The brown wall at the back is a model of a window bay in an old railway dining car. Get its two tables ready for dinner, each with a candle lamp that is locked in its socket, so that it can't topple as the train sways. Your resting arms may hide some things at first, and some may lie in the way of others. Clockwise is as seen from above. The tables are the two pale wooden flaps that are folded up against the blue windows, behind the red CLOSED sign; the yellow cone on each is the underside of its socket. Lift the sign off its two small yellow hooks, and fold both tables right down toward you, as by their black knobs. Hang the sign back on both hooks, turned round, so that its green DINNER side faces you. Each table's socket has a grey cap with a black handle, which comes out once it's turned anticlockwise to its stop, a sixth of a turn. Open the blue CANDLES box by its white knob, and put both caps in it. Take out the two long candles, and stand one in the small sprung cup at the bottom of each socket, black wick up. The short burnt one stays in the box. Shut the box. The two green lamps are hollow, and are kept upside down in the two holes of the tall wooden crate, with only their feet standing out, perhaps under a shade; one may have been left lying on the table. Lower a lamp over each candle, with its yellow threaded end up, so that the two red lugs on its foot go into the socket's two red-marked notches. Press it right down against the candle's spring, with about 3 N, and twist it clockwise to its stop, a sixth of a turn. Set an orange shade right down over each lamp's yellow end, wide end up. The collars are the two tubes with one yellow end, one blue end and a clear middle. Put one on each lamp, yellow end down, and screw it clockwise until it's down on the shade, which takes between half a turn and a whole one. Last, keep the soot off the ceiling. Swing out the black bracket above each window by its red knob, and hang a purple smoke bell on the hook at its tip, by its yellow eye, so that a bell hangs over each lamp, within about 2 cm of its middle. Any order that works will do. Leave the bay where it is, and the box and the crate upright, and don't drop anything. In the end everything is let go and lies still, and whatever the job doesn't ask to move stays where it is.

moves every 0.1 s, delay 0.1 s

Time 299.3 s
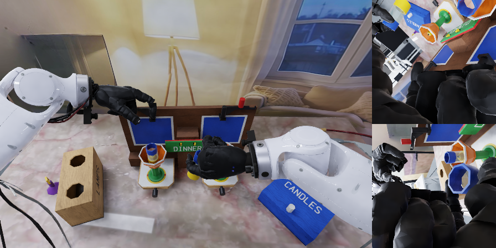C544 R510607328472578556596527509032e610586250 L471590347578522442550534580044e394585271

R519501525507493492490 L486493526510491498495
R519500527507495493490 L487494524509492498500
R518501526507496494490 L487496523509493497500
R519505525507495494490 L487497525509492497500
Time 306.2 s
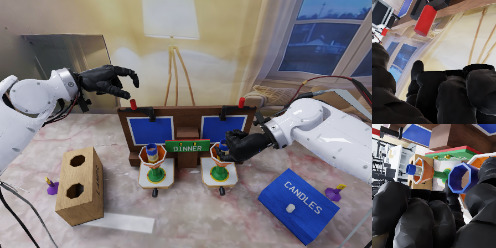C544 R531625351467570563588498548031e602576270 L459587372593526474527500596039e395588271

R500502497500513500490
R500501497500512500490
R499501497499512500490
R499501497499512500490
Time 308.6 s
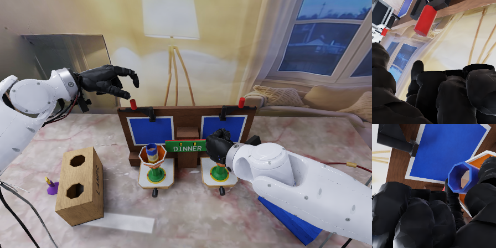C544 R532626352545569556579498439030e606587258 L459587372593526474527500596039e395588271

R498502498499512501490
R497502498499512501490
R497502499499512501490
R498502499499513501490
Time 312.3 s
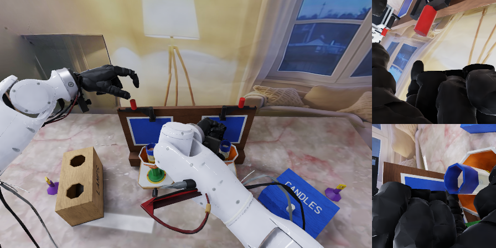C544 R532627351568570480474498403047e549610270 L459587372593526474527500596039e395588271

R500498500502490512500
R503499499503490513500
R503500499502491512500e511514479
R502500499501491512500e507514478
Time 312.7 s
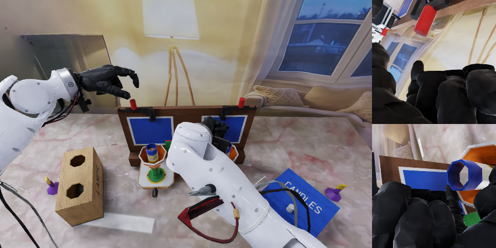C544 R532626351559580491487498401047e555613266 L459587372593526474527500596039e395588271

R501502497500491513500
R502501498500491513500
R504500499500491512500
R504500499500491512500
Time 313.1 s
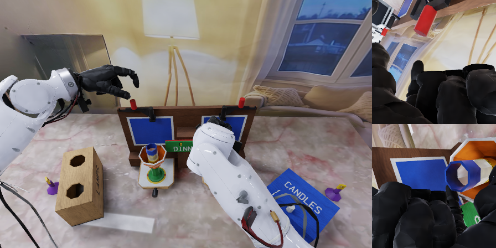C544 R531627351544590499502498400047e559617259 L459587372593526474527500596039e395588271

R504500499500492512500
R504500499499492512500e511503489
R504500500498491511500
R504500500497491512500
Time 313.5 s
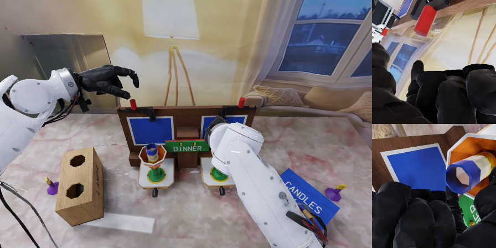C544 R531627351527596503516499401047e565618254 L459587372593526474527500596039e395588271

R505499500498492512500
R505499501498492510500
R505501500497491509500
R504501501496490509500
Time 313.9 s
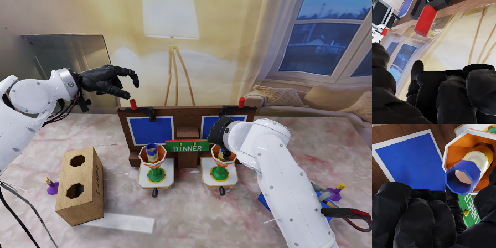C544 R531627350510599502530499405047e570618252 L459587372593526474527500596039e395588271

R505501501496491509500e525490503
R505500502498489505500e532485506
R506500503500486500500
R502500502500485499500
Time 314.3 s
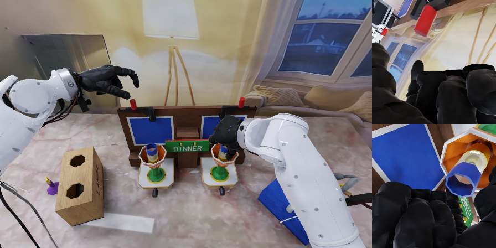C544 R532627350499600499546500411047e579614253 L459587372593526474527500596039e395588271

R502500501500485499500e528479510
R501500501500479500500e534471515
R505501502500472498500
R505501503500470498500
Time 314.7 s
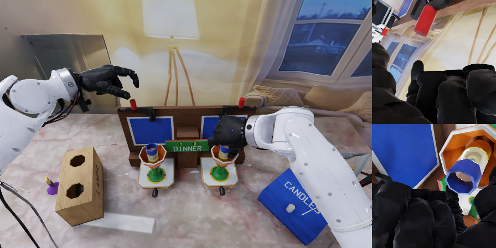C544 R531627350499600500570501428047e589605258 L459587372593526474527500596039e395588271

R503500504500471499500
R506501503500470498500e520442533
R506501502500468498500e506445536
R507500502500479498460e502460525
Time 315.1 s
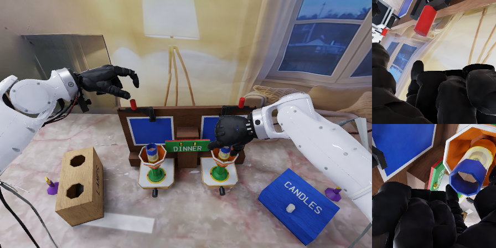C544 R530627351498600500592502462047e598589267 L459587372593526474527500596039e395588271

R508500502499490498460e501474514
R506501504500505498475
R503502503500513498476
R504503500500514499476
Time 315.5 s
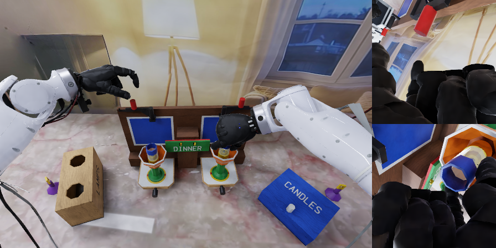C544 R531626351499600499595500469027e599581271 L459587372593526474527500596039e395588271

R504503499500513499490e512497488
R504503499500513499490e514491490
R505504499501513498490
R503504499500518498490
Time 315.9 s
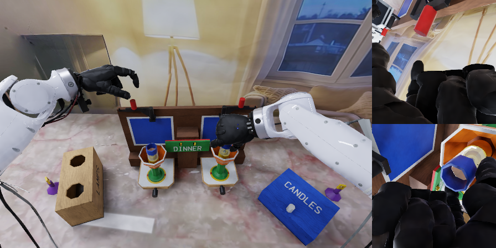C544 R531626351499600499587501451027e603582267 L459587372593526474527500596039e395588271

R504504499499523499490
R504504498500525499490
R505504497500525498490
R505504497499525498490e502504493
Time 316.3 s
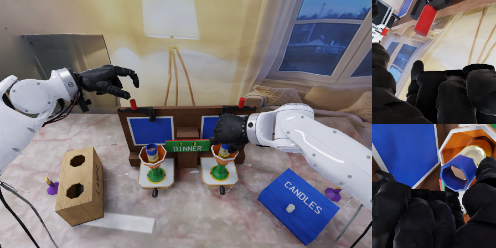C544 R531626351499600500567501425027e604584262 L459587372593526474527500596039e395588271

R505503498499525499490
R505503498500525498490
R505503499500526498490
R505502499500526499490
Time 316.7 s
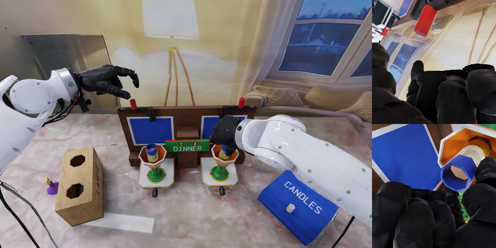C544 R531627350499600500536500407027e603588261 L459587372593526474527500596039e395588271

R505503499499526499490
R505503499499526499490
R504503499499526499490
R504504499498526498490
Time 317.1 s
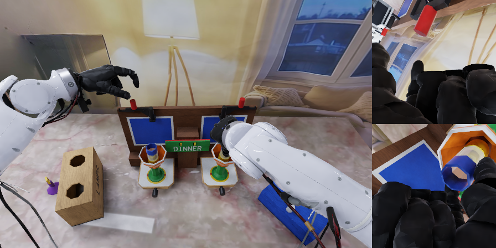C544 R531627350498600501500501400026e596593265 L459587372593526474527500596039e395588271

R505504499498526498490
R505504499498526499490
R504504498498526499490
R504503499499521499490
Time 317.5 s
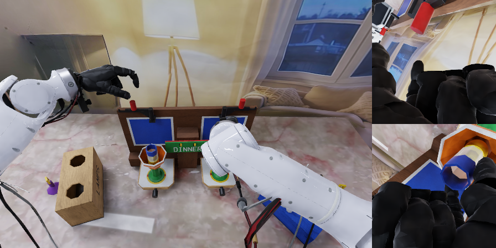C544 R531627350499600501463500407025e586596271 L459587372593526474527500596039e395588271

R503503499499515499490
R503503499499513499490
R503503499498513499490
R502507495497510503490e449542470
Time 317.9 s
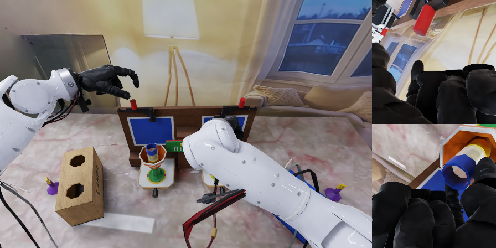C544 R531627351503600502445503417025e574603272 L459587372593526474527500596039e395588271

R502507495497504503490
R502505497
R502504497
R502504497
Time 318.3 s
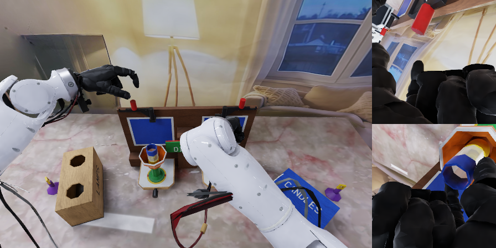C544 R531627351500600501440501420025e563612266 L459587372593526474527500596039e395588271

R502504497
R502504497
R502504497
R502504497
R502504497
R502504497
R502504497
R502504497
R502504497498501500528
R502504497498501500528
R502504497498501500521
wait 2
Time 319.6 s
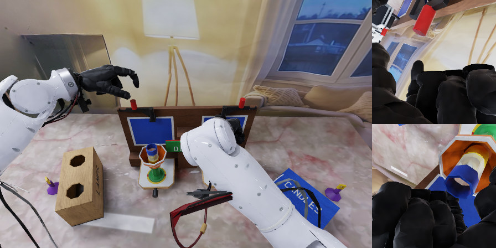C544 R532628350500600500440500420048e563612266 L459587372593526474527500596039e395588271

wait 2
R500500500500492500500
R500499500500484500500
R503498501501476500500
R503498501501470500500e531503481
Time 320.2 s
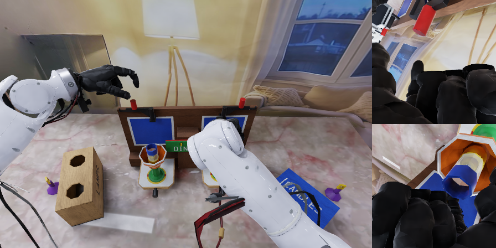C544 R531628350500600499454499411048e568612264 L459587372593526474527500596039e395588271

R505499500501469500500e533500481
R504500500501470500500
R505499501501470500500
R504498502500470500500
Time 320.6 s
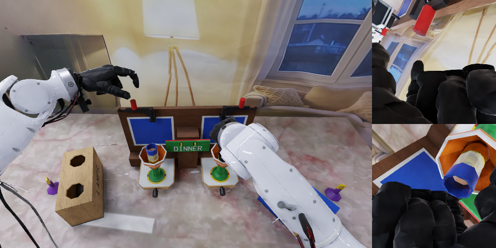C544 R531628350499600499499499400048e581611257 L459587372593526474527500596039e395588271

R505498502501469499500
R505498503501469499500
R506499503501470499500
R505498504501470500500
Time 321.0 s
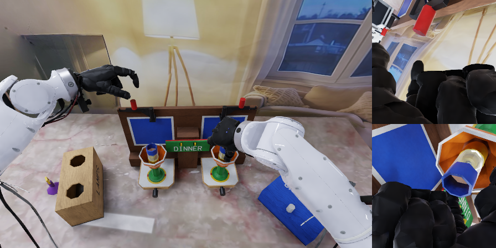C544 R531628350500600499545499411048e592604256 L459587372593526474527500596039e395588271

R504499504500470500500
R504500504500470499500
R503499504500470499500e510466526
R502499504499470500500e508458531
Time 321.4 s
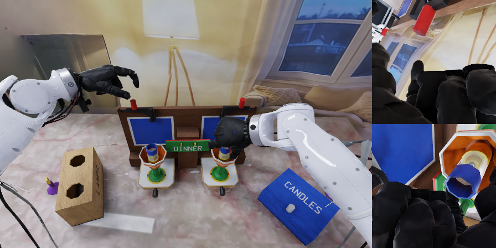C544 R531628350499600500580501441048e597596261 L459587372593526474527500596039e395588271

R505500504500469498500
R503500503500466499500
R502499502500464499500e482450542
R502499501500461498500e469449547
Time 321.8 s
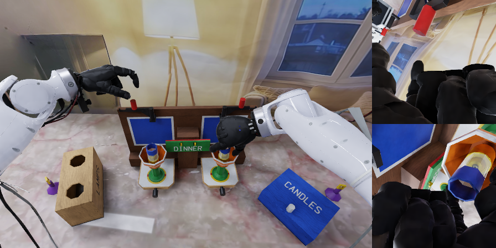C544 R531628351498600500597502476048e597582272 L459587372593526474527500596038e395588271

R507499501500473496460e475464533
R509498502500486496460e485480518
R504498504500497498473
R500499502500500499474
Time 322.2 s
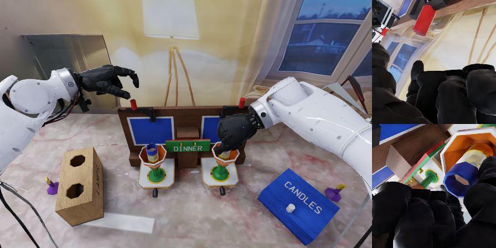C544 R532628351500600499600500505029e591572282 L459587372593526474527500596038e395588271

R500499502501500500474
R500500502501506500490
R500501501501513500490
R501501499500514500490
